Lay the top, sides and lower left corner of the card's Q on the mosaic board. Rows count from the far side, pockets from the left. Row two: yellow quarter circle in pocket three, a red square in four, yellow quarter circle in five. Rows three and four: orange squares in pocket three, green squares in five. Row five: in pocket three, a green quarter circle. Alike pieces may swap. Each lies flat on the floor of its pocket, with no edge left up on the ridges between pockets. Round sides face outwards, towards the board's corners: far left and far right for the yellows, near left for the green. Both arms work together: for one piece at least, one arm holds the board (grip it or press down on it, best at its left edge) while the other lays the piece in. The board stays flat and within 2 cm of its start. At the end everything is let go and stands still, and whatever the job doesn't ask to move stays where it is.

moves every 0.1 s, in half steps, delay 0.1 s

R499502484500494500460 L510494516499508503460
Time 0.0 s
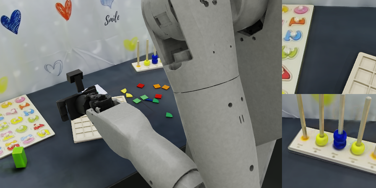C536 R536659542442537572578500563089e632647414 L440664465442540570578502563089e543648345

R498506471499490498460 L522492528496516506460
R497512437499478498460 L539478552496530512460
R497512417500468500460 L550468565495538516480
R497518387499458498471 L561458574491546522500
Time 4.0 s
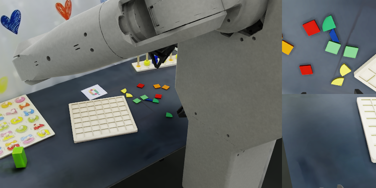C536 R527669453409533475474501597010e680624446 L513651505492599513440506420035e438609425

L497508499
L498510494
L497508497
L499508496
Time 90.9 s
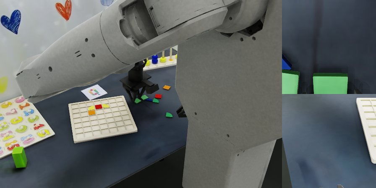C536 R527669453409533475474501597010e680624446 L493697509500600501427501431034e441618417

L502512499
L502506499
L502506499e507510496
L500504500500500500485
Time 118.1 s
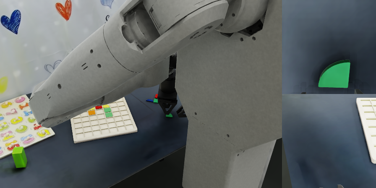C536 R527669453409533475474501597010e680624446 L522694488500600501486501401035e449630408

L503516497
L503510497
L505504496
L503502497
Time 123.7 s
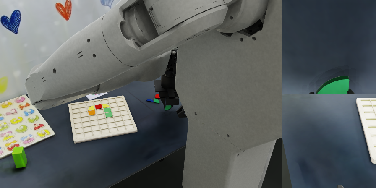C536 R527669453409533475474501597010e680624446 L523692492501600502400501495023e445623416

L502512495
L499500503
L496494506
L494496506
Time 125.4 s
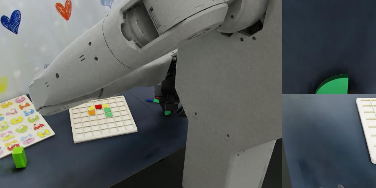C536 R527669453409533475474501597010e680624446 L523697491500600501400500496030e447626414

hold
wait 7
L500486500
L500470500
L497466503502484499500
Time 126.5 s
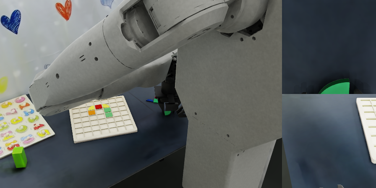C536 R527669453409533475474501597010e680624446 L524696489500600499400500496034e447626414

L497468503502468499500
L493478504503450501500
L494490496500442500500
L502498487497440499500
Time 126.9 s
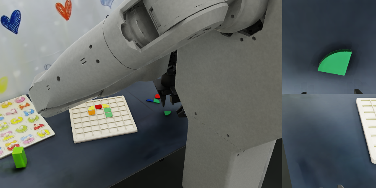C536 R527669453409533475474501597010e680624446 L523690493500600503405501470034e448627413

L502498487497440499500
L501494489499438498500
L499490492500438500500e502506489
L497496486498438501500e497500491
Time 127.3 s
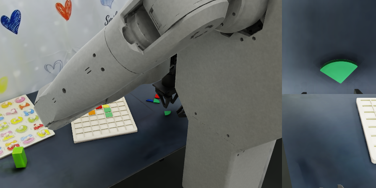C536 R527669453409533475474501597010e680624446 L524689491501600502431502428034e452632409

L494496487498440501500
L488494496501440502500
L489498493501440502500
L498508482499448498500e495500487
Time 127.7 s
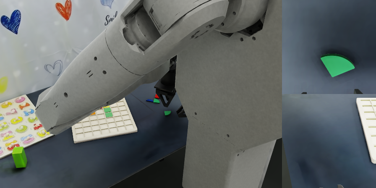C536 R527669453409533475474501597010e680624446 L522687491500600502468502405034e452633406

L500510481499452498500e492496490
L490506491499460503500
L486498507503464503500
L494508502502476499500
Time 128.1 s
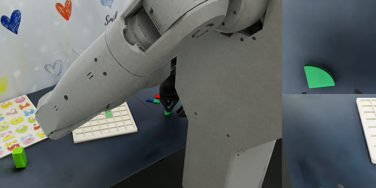C536 R527669453409533475474501597010e680624446 L522689488500600501497501400034e453635404

L498520494500484500500
L499524492498492501500
L496522495
L496512499
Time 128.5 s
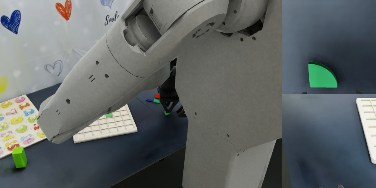C536 R527669453409533475474501597010e680624446 L522692488501600500504500400034e454636402

L496504499
hold
L496500501
hold
L499506503500502500500
L499512504
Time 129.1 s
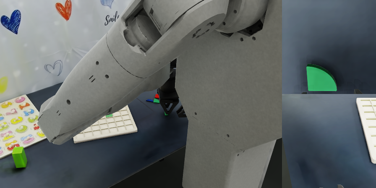C536 R527669453409533475474501597010e680624446 L522692488501600501504501400034e455636402

L499512503
L503512501
L505512502
L506510504
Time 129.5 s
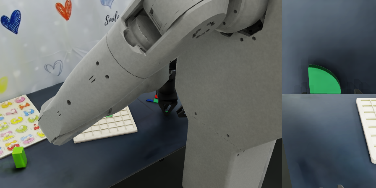C536 R527669453409533475474501597010e680624446 L521695488500600501504501400034e455636402

L505504502
L506500500
L504500501
L504500499
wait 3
L501504502
L501510502
L500510500
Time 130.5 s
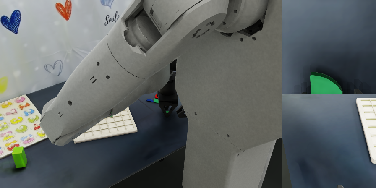C536 R527669453409533475474501597010e680624446 L521696489500600501504501400034e456637402

L499512498
L500514500
L498512501
L498510501
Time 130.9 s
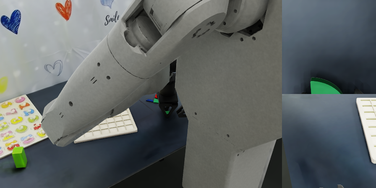C536 R527669453409533475474501597010e680624446 L521697489501600500504500400035e457637402

L498508501
L500508500501502502485
L500510500501502502485
L499508503503500501491
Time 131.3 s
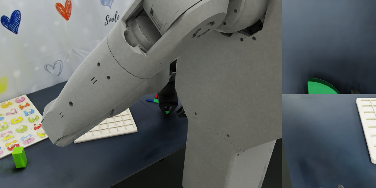C536 R527669453409533475474501597010e680624446 L521697489501600499503499400027e457638402

L499512498e504504494
L497508499
L497508499
L498508501
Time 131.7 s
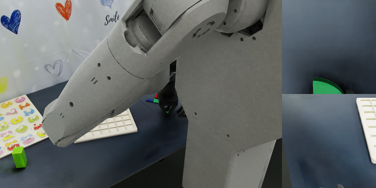C536 R527669453409533475474501597010e680624446 L522697489501600500503500400023e457638402

L496508501
L497508499
L498508501
L497508499
L497508499
L497508499
L498508501
L498508501
L497508499
L497508499
L496508501
L498508501
L497482499501502502500
L497456499
L476446498500518500500
L456444500502534499500
